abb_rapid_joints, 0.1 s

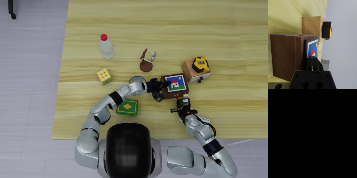R joints 20 -67 4 -39 73 27 -25, 260 -201 60, 81 16 -57, -19 98 1, 5. L joints -57 2 -56 40 44 -22 -13, 335 -154 85, 33 -88 -33, 11 -31 94, 0. Camera -32 7 975, 35 0 -94, 4 -100 2
T_ROB_R: MoveAbsJ [20.4,-67.4,4.0,-39.1,73.2,27.1,-25.1], vmax, fine, tool0;
T_ROB_R: g_MoveTo 4.9;
T_ROB_L: MoveAbsJ [-56.9,2.0,-55.7,39.8,44.3,-21.8,-13.0], vmax, fine, tool0;
T_ROB_L: g_MoveTo 0.0;

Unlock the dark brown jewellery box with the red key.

T_ROB_R: MoveAbsJ [17.2,-66.8,5.8,-37.5,73.6,28.3,-25.4], vmax, fine, tool0;
T_ROB_R: g_MoveTo 0.0;
T_ROB_L: MoveAbsJ [-55.9,2.2,-56.3,39.3,44.3,-21.1,-14.2], vmax, fine, tool0;
